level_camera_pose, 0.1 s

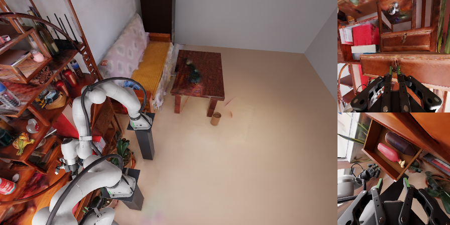R -705 1295 389, -1 87 -49, -44 44 78, 69. L -644 1450 210, -87 24 43, -44 -1 -90, 17. Camera 1499, 0 78 63, 100 0 0
R324824347499587451456544578069 L339863302413524543456499410017

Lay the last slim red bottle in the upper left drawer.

R332821372495591458494541591069 L344863302413524544455499411000
